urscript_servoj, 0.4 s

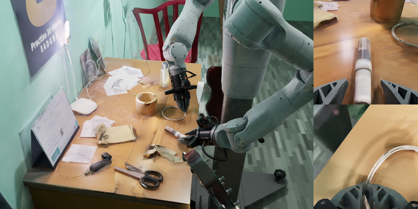R joints -29 -36 -23 -109 9 10 38, 190 -99 13, -24 41 -88, 86 50 0, 5. L joints 146 -99 -99 -106 19 -20 -36, 173 97 12, 74 -47 -48, -54 -84 0, 39. Camera 132 1123 831, 12 -83 -55, -99 -14 0
servoj([-0.5134, -0.6198, -0.4000, -1.9107, 0.1633, 0.1687, 0.6603]) # right
rq_move(240) # right
servoj([2.5519, -1.7297, -1.7201, -1.8510, 0.3351, -0.3536, -0.6212]) # left
rq_move(128) # left

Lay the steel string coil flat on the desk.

rq_move(172) # right
servoj([2.5484, -1.7307, -1.7193, -1.8477, 0.3369, -0.3520, -0.6208]) # left
rq_move(238) # left
